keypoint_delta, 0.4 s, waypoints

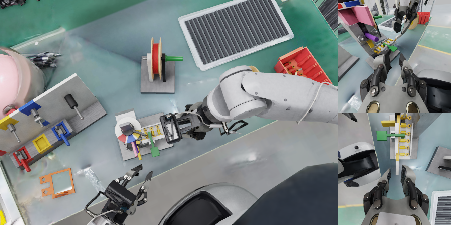R 38 791 158, -49 86 -16, -30 1 95, 28. L -64 784 40, 54 16 83, 83 8 -55, 20. Camera 891, 0 97 25, 100 0 0

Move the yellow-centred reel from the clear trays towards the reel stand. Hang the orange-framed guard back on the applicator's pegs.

R526466530510507503521512515 L454526429447529538364534517
